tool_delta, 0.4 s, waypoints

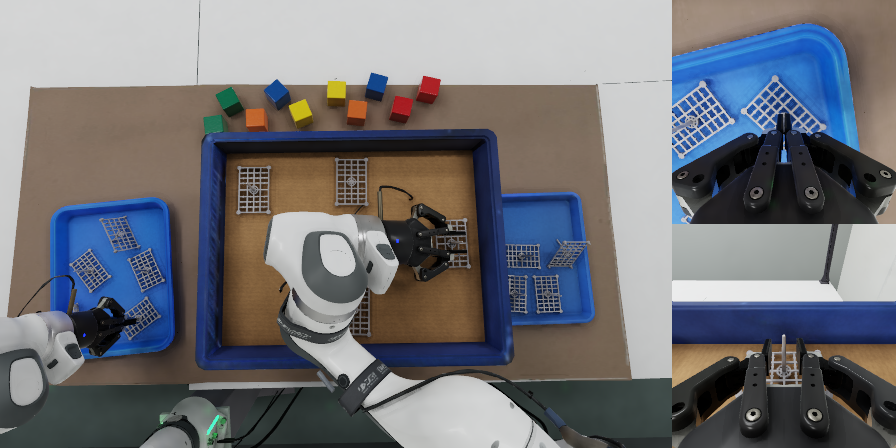R 223 597 37, 95 32 2, 2 0 -100, 30. L -501 816 -141, 21 98 -2, -13 0 -99, 4. Camera 868, 0 99 12, 100 0 0

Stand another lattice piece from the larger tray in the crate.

R558507485500493501501 L534495427500500500496
